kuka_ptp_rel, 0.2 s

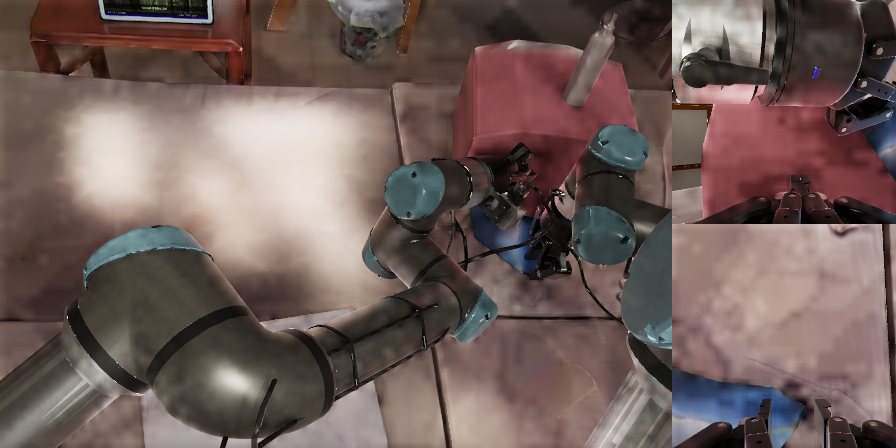R joints 69 -63 106 -133 -90 -108, 589 -450 22, 0 0 -100, -100 5 0, 38. L joints 35 -22 48 -184 -95 -88, 689 -409 155, 46 -80 -37, -19 32 -93, 0. Camera 47 31 868, 59 -12 -80, -5 -99 11

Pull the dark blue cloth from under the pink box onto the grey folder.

R: PTP_REL {A1 0.00, A2 0.14, A3 0.07, A4 -0.21, A5 -0.01, A6 0.01}
R: GRIP(37.6)
L: PTP_REL {A1 0.00, A2 0.35, A3 -0.57, A4 0.24, A5 -0.01, A6 0.00}
L: GRIP(0.1)
